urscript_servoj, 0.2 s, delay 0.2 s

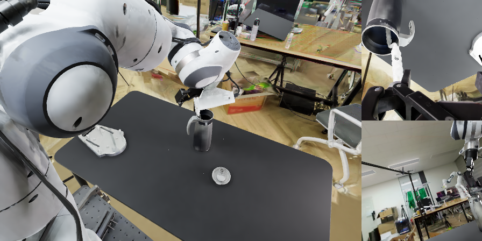R joints -18 6 17 -122 33 131 -80, 585 77 367, 13 42 -90, -86 50 11, 84. Camera 41 -272 901, 58 42 -70, 59 -81 0
servoj([-0.3083, 0.1067, 0.3046, -2.1273, 0.5707, 2.2777, -1.3989])
rq_move(0)

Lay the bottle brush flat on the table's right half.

servoj([-0.3748, 0.2582, 0.3159, -2.0085, 0.7487, 2.3090, -1.7852])
